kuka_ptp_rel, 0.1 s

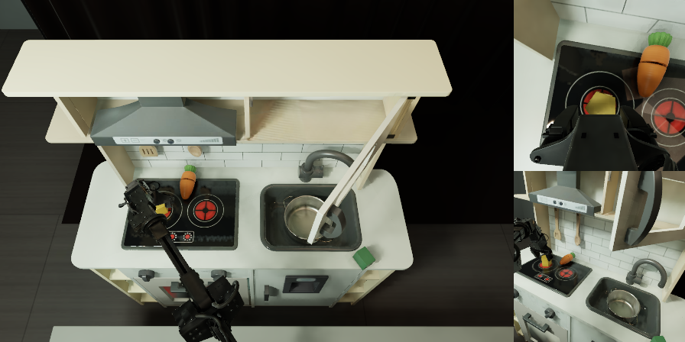R joints 34 25 -21 -10 69 29, 379 229 48, 33 3 -94, 13 -99 1, 50. Camera 0 0 837, 51 -2 -86, -3 -100 0

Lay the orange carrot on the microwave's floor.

PTP_REL {A1 -0.03, A2 -1.06, A3 1.15, A4 -1.51, A5 -1.78, A6 1.49}
GRIP(50.4)
